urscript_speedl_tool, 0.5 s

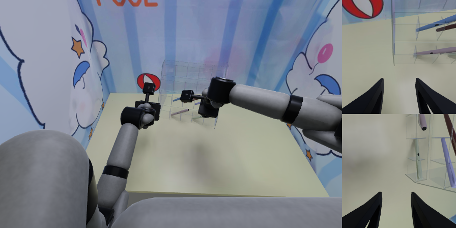R 142 488 485, -1 93 37, 27 -35 90, 35. L -80 520 541, 17 59 79, 98 1 -21, 39. Base. Camera 701, 0 72 70, 100 0 0

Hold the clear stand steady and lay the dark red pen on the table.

speedl(in_tool([0.000, 0.000, 0.000, 0.00, 0.00, 0.00]), a=5) # right
rq_move(153) # right
speedl(in_tool([0.000, 0.000, 0.000, 0.00, 0.00, 0.00]), a=5) # left
rq_move(142) # left
set_base([0.051, 0.004, 0.000])
